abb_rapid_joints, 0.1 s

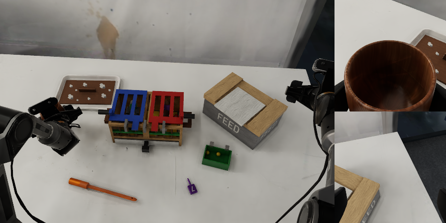R joints -25 78 -59 5 22 -5, 387 -415 273, 78 -24 -57, -29 -96 0, 99. L joints -17 111 -40 -61 -49 16, 414 355 80, 73 53 -44, 61 -79 5, 76. Camera -152 -69 821, 63 5 -77, 8 -100 0
T_ROB_R: MoveAbsJ [-25.0,77.8,-59.0,4.6,21.6,-4.8], vmax, fine, tool0;
T_ROB_R: g_MoveTo 98.5;
T_ROB_L: MoveAbsJ [-16.6,111.3,-40.1,-60.6,-49.4,16.2], vmax, fine, tool0;
T_ROB_L: g_MoveTo 76.0;

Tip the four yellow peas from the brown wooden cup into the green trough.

T_ROB_R: g_MoveTo 99.4;
T_ROB_L: MoveAbsJ [-15.5,117.9,-45.4,-60.4,-51.3,17.4], vmax, fine, tool0;
T_ROB_L: g_MoveTo 34.5;
